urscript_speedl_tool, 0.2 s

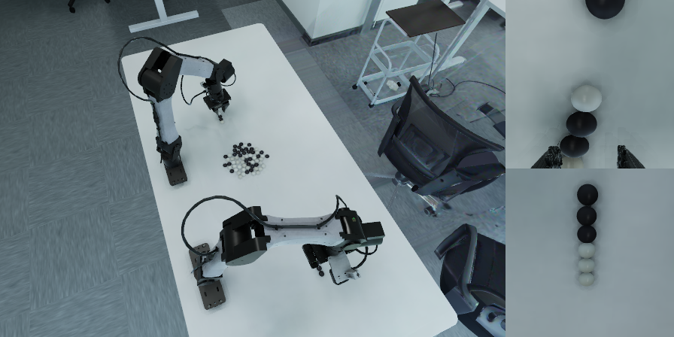R 214 872 194, -1 100 0, -93 -1 -37, 93. L -147 956 827, 3 100 5, 86 -5 50, 30. Camera 994, 0 87 49, 100 0 0

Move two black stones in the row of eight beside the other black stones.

speedl(in_tool([0.000, 0.000, 0.000, 0.00, 0.00, 0.00]), a=5) # right
rq_move(0) # right
speedl(in_tool([0.000, 0.000, 0.000, -0.01, 0.02, 0.01]), a=5) # left
rq_move(172) # left
